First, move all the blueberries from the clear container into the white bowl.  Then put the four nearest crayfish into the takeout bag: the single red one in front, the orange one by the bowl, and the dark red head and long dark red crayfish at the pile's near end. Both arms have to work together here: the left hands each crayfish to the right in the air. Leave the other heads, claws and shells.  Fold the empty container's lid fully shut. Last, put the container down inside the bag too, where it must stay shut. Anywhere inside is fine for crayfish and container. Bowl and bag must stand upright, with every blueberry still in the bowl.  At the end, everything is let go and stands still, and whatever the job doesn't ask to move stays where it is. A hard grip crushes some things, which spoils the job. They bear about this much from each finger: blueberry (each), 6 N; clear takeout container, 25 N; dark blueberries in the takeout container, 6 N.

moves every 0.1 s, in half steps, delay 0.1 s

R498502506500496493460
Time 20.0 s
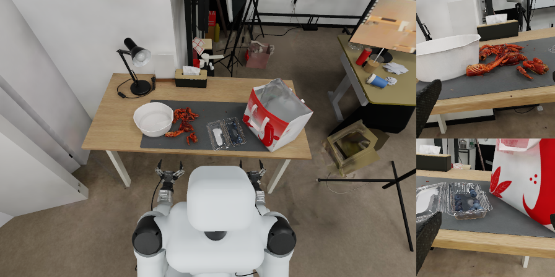C556 R563761397498504600600493502101e570759231 L457763397501506600600506498100e453759231

R497502512502490487460
R495506528502478472460e621506538
R495510540502470461460e654504558
R495512547502464451470
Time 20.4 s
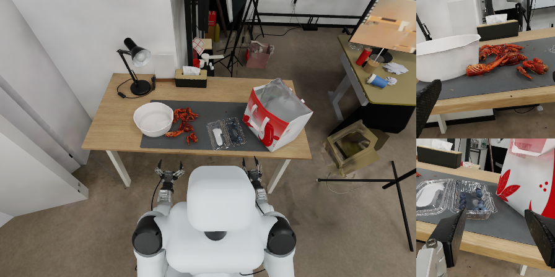C556 R562762400490504599598483510060e580760234 L457763397501506600600506498100e453759231

R496516548502462446483
R503514550504462445495
R505514549504460447500
R506512548504460447500
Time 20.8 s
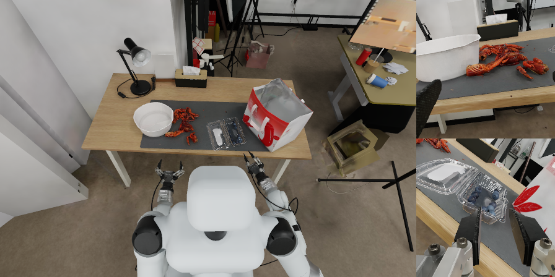C556 R559765410462512592574445538030e609758252 L457763397501506600600506498100e453759231

R511516548504462445500
R510516546502460446500
R510518543501460448500
R515520542504462447500
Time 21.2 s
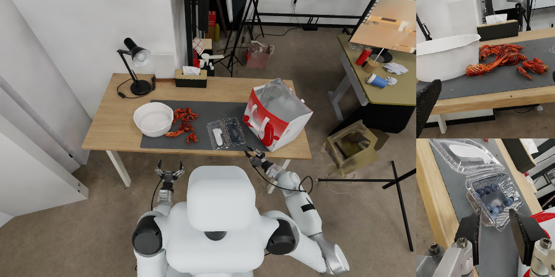C556 R559770418444530577533423554030e628749273 L457763397501506600600506498100e453759231

R516518540504460447500
R507524543502468458500
R496524548502478468500
R482526538500488483500
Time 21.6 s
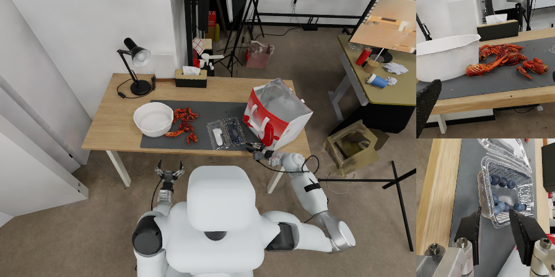C556 R561775425440549563491417556030e636743293 L457763397501506600600506498100e453759231

R476518532501494496500
R484512516
R496504507
hold
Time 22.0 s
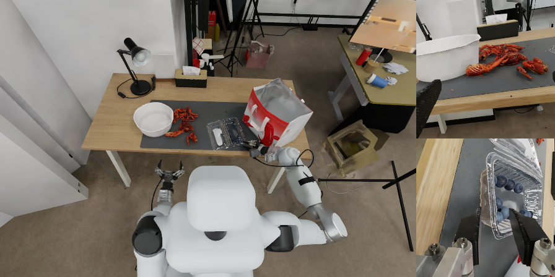C556 R558779430439552560485418555030e633746301 L457763397501506600600506498100e453759231

hold
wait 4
R495506504
R489510509
R483516515
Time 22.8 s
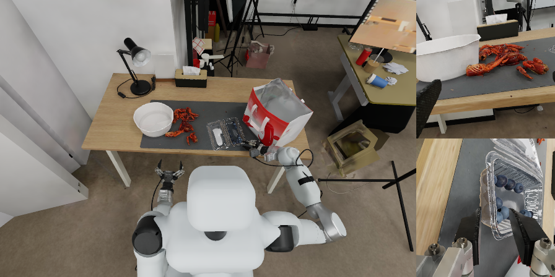C556 R557779431439552560485418555030e632746302 L457763397501506600600506498100e453759231

R479518520
R483516518498502499500
R487512515
R493504510500502500494
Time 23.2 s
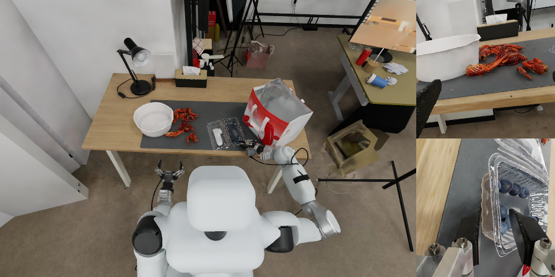C556 R553783434440552560484418555030e629749305 L457763397501506600600506498100e453759231

R498502503500502500494
R502500501500500500488
R500498500500500500488
R500500500500500500488
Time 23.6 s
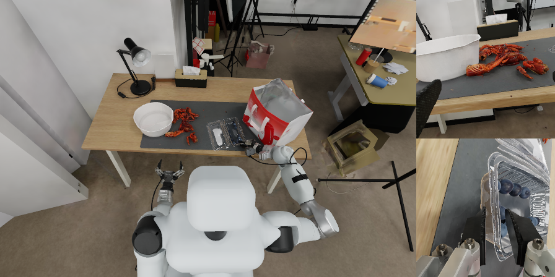C556 R553783435440553560484418556023e628750306 L457763397501506600600506498100e453759231

R500500500500500500490
R500498500502500501492
R500498500502500501495
hold
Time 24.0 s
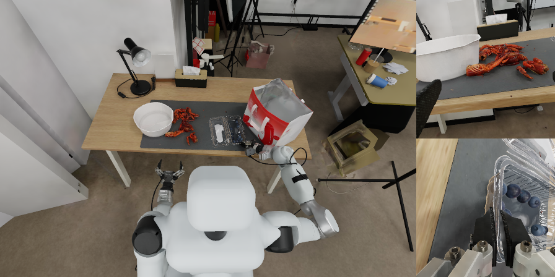C556 R553783435440552561485418555009e628750306 L457763397501506600600506498100e453759231

hold
hold
R497482501498500499495
R493468500497500501504
R482444505496504499500
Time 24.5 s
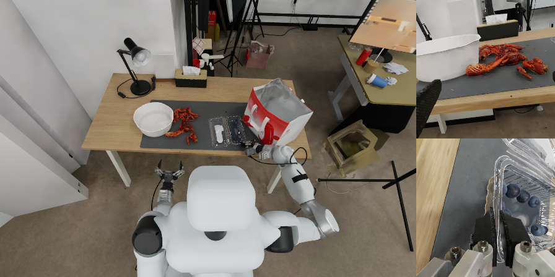C556 R553782435440553560484419556009e628750307 L457763397501506600600506498100e453759231

R477436506491506496500
R459422506483506496500
R451422508476510493500
R435406514471512490500
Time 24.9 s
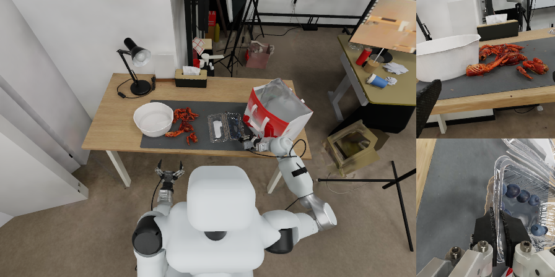C556 R549772435444560557485425564009e628748313 L457763397501506600600506498100e453759231

R423396518466512489500
R413390526468510490500
R412394530469510489500e439386652
R404404532471508490500e448352634
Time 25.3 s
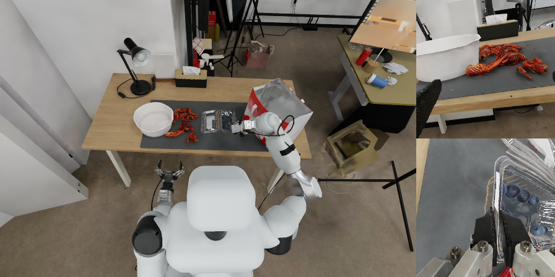C556 R533752438455579542487448584009e615737345 L457763397501506600600506498100e453759231

R406414536475506488500
R394430542481502489500
R387440549488498492500
R376462542493496500500
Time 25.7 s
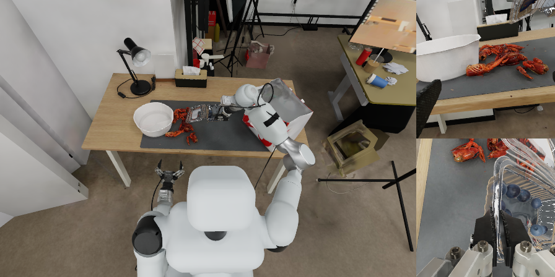C556 R513737443461587530486462592009e603711366 L457763397501506600600506498100e453759231

R370476535498494506500e402448538
R363494517499494516500e424478524
R366502506501498520500
R362514489501500527500
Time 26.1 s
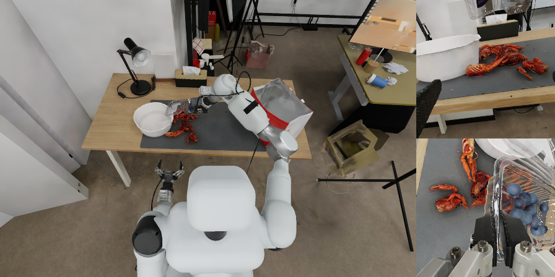C556 R482730449453584526484463591009e581701375 L457763397501506600600506498100e453759231

R357516476500500532500
R358520467499500533500e456560497
R357520462501500534500e455564491
R373526463500502532500
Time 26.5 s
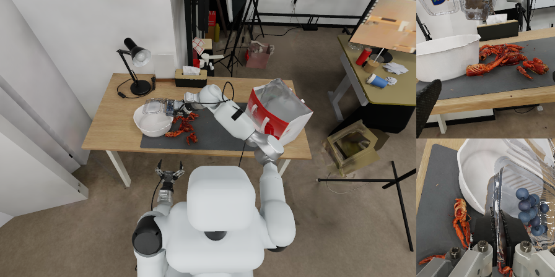C556 R453732446435571528494458591009e570713375 L457763397501506600600506498100e453759231

R379526457498502532500
R416518467499500523500
R445512475500498514500e488522492
R477502492500500507500e503500499
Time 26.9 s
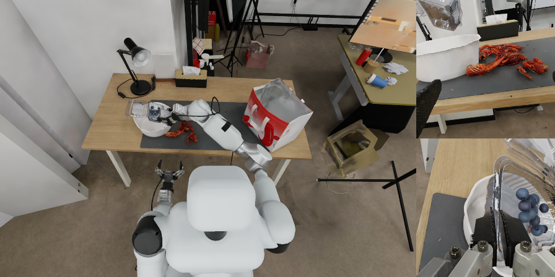C556 R434736440424558529503458591009e562726372 L457763397501506600600506498100e453759231

R495506497
hold
hold
hold
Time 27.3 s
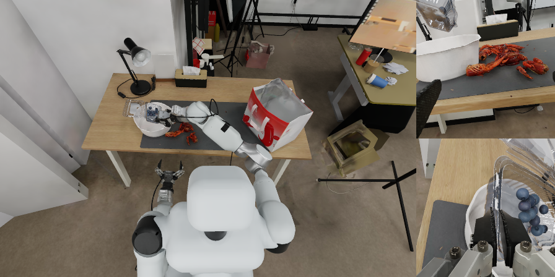C556 R431736439422556529504458591009e562726372 L457763397501506600600506498100e453759231

hold
hold
hold
hold
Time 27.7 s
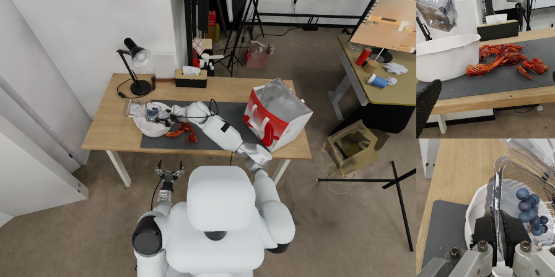C556 R431736439422556529504458591009e562726371 L457763397501506600600506498100e453759231

R493510503495506504500
R489520505489510509500
R479538505472518520500
R474548514462528528500e484548477
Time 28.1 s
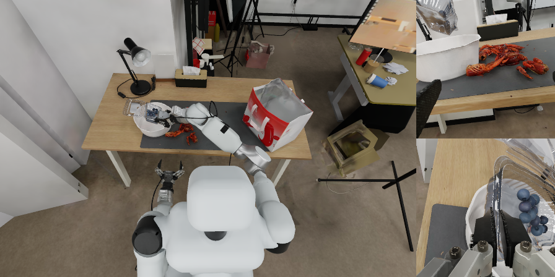C556 R429739440421553531511464592009e561729370 L457763397501506600600506498100e453759231

R478538514457530536500e497546476
R487524515459528540500
R500506517464522539500
R504494512471516536500e505542475
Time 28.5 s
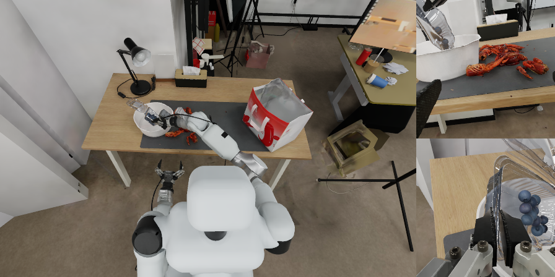C556 R426743444415541533535498593009e559740365 L457763397501506600600506498100e453759231

R507486512476514532500e509530480
R512492511481512528500
R513490509483512529500
R515490510480512530500
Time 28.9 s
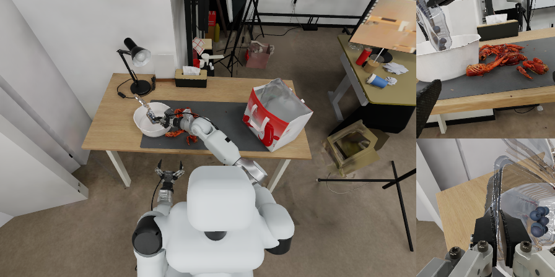C556 R428741447411526537543522588009e560747360 L457763397501506600600506498100e453759231

R514492507482510531500e517522482
R516492508483510532500e525516488
R520508509485508526500
R517508504485508529500
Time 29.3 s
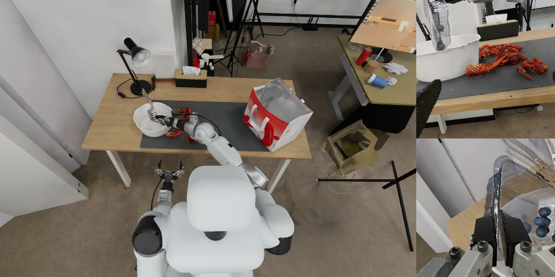C556 R431739450410510541542543580009e563753355 L457763397501506600600506498100e453759231

R520508509483510532500
R520512506483508532500e508522477
R520514506483508532500e514516483
R521524505485508529500
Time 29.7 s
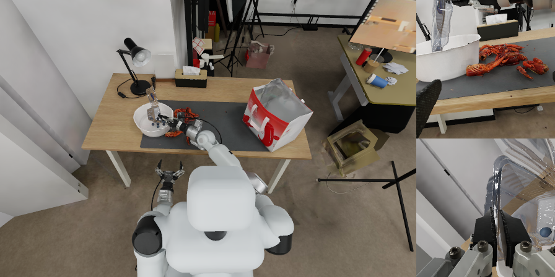C556 R436739452412494547534560572009e562759349 L457763397501506600600506498100e453759231

R521526502486508532500
R524524504485508533500
R525526505485508533500e498514482
R525526505488508533500e499508490
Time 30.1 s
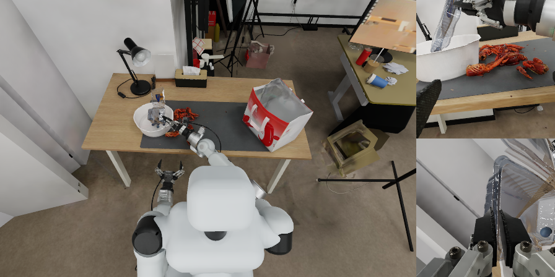C556 R440742453417481553524572565009e561764343 L457763397501506600600506498100e453759231

R516530501492504523500
R512524501492502519500
R506512502495502511500
R503506502e506496506
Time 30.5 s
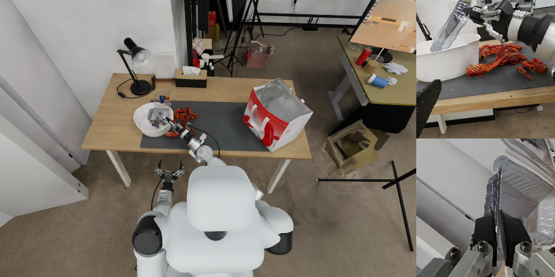C556 R445746454424469557511580559009e560766341 L457763397501506600600506498100e453759231

Re509494508
R498500496
hold
hold
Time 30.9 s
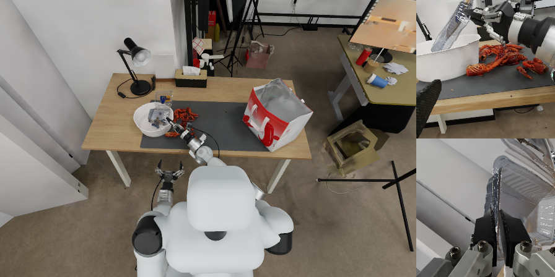C556 R446747454425468559511581558009e561765341 L457763397501506600600506498100e453759231

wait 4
R494488498503498492500
R488474497506498484500
R480440491516494470500 Le446496502
R472420484523492455500e565438568 Le427494504
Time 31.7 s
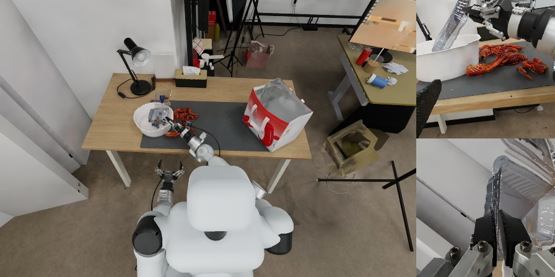C556 R444745454422474557518578560009e564763344 L457763397501506600600506499100e452759231

R481406482529490447500e576416580 L507500500
R483410474531486444500
R500426476532486442500 Le431492509
R513440477532488442500 Le415488512
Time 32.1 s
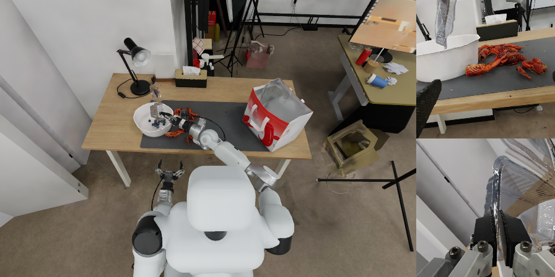C556 R441730451412498548539555574009e577748357 L457763397501506600600506499100e445758231

R528456480532488442500 L506502499
R536466479532486442500
R551482481532486442500 Le450492510
R558490481532486442500e558372525 Le443490512
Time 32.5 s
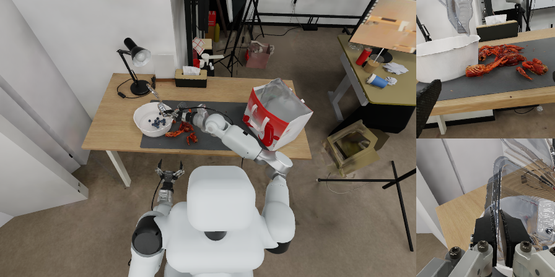C556 R445725447413523543548523585009e587730366 L457762397502506600600506498100e438758232

R570504482532486442500e558366515
R578512480532486442500
R588526480530486441500
R593532476530484441500e547386484 Le470494509
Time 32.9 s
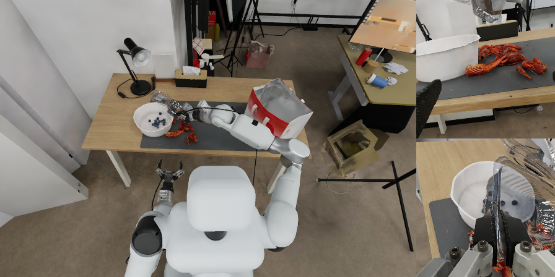C556 R462727442426552543537479590009e599704368 L457763397501506600600506498100e432757234

R607542478531484444500e552388473 Le473494508
R618550478534484443500
R622560476532484449500
R621566471529486457500
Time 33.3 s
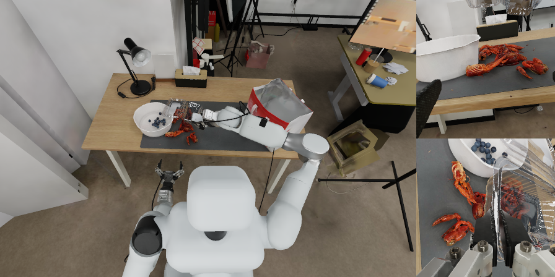C556 R484737438446568550512448585009e610685362 L457763397501506600600506498100e429756234

R620574472525488466500
R617576470522488474500e565478440
R617580473519490482500e569494433
R618582476518492488500
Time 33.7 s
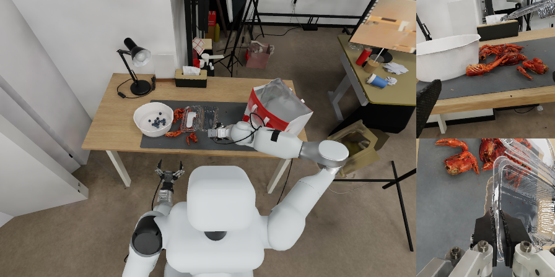C556 R509752434457568559492432573009e623681351 L457763397501506600600506498100e429756235

R608584476513494495500 L504500508497502493494
R599584478510496499500 L510500514495506489494e484508516
R573566484505498503500 L519496532490514479488e478518536
R551554489502498504500 L528494545485520468488
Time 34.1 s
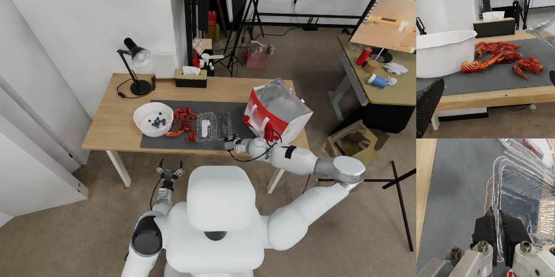C556 R530767430456563564487425565009e636686337 L459764399505510599600498495095e427758238

R533540498 L535484562480524465488
R532542500 L541486571475526462488
R521540502502500501500e506524492 L541484571474524468488
R516542501e503526495 L541488568471520475488
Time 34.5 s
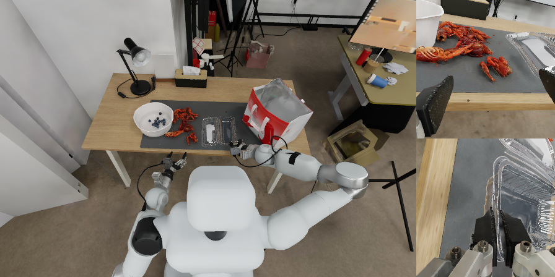C556 R537776429454562564487424564009e639690332 L468765411528525593593468480079e424766253

R512538501 L532486556476514486488
R508532503 L525486546483510493488e465510599
R503518502500500500521 L526492537482508498488e418478597
R502506501500500500521 L529502532481510504488
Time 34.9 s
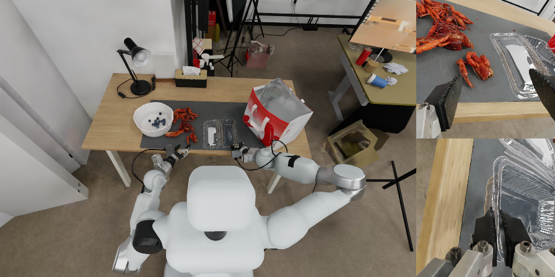C556 R539783428454561565488424563011e639693332 L475764421540537584586454479063e420771276

R502500501501500498516 L536500532477510509490
R502500501501500498505 L536500532475510512494e410432637
L538496530477510520500e422418648
L534500528477508528500
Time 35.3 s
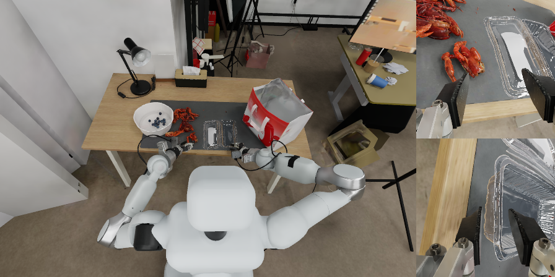C556 R539783428455561565487424563029e639693332 L482765426543554572588455482051e404761301

R506490492 L536498525478508533500
R511482483 L538496523478508536500e493404654
R518458476506498499500 L534498525478504540500e523406655
R521436476508496498500 L530500530477500545500
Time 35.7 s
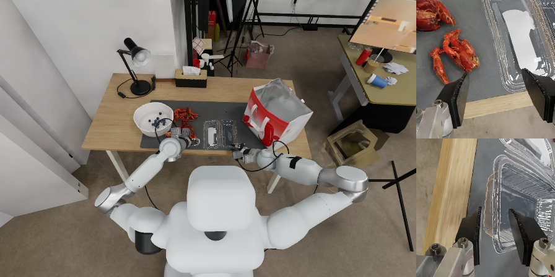C556 R541781426455561565487423563029e641692329 L489767430530576558595473485051e401745330

R507408497519492496530 L533500527482492541500
R491390520532488492530 L525502527487486537500e558386618
R483378532537486491521e510502475 L515508520490480529500e529340604
R483372537537486491506e507506478 L489502527499474531500
